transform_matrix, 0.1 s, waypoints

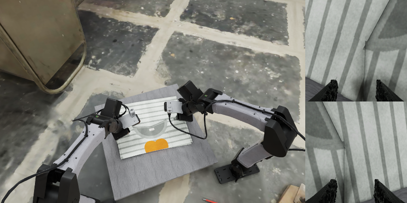R 298 -125 125, 33 33 -89, 93 -26 25, 43. L 299 129 118, 30 -31 -90, -94 -23 -23, 42. Camera -118 107 939, 53 -15 -83, -27 -96 0
right matrix: 0.155 0.933 0.325 0.298 0.908 -0.264 0.326 -0.125 0.390 0.245 -0.888 0.125; gripper: 0.043
left matrix: 0.139 -0.945 0.297 0.299 -0.923 -0.232 -0.307 0.129 0.359 -0.231 -0.904 0.118; gripper: 0.042

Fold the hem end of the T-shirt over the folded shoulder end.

right matrix: 0.147 0.934 0.325 0.306 0.912 -0.255 0.321 -0.126 0.383 0.250 -0.890 0.159
left matrix: 0.118 -0.943 0.311 0.309 -0.923 -0.220 -0.317 0.125 0.368 -0.249 -0.896 0.157; gripper: 0.043
